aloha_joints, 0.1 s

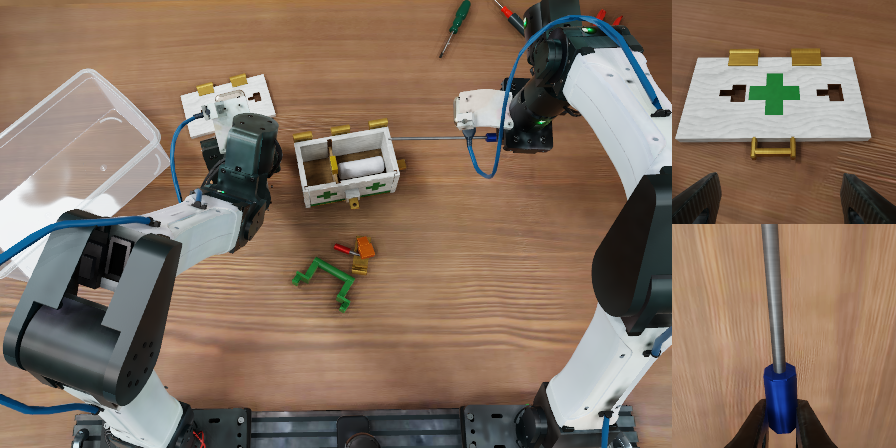R joints 2 119 95 -59 -1 -86, 424 -238 88, 13 3 -99, 99 -5 12, 13. L joints -20 109 48 20 -27 -21, 446 176 60, 79 21 -58, 26 -96 0, 58. Camera 62 27 786, 31 0 -95, -2 -100 0
[-0.354, 1.895, 0.835, 0.344, -0.476, -0.372, 0.62, 0.034, 2.072, 1.663, -1.038, -0.023, -1.506, 0.14]

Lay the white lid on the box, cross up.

[-0.343, 1.884, 0.830, 0.338, -0.480, -0.369, 0.62, 0.003, 2.193, 1.875, -1.100, -0.072, -1.670, 0.06]
